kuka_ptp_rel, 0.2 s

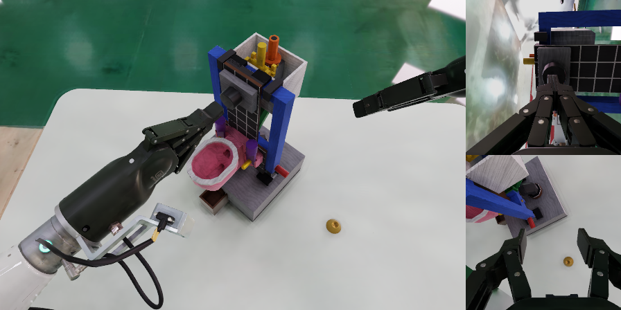R joints 140 -39 -84 73 -72 -80 95, 499 -191 324, 34 42 -84, 38 -88 -28, 59. L joints -39 55 21 -78 23 42 126, 499 40 314, 68 -72 11, 8 -7 -99, 0. Camera 238 -3 651, 49 4 -87, 2 -100 -3

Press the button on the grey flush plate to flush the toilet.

R: PTP_REL {A1 -1.67, A2 1.68, A3 -1.10, A4 0.15, A5 -0.04, A6 0.53, A7 2.76}
R: GRIP(60.0)
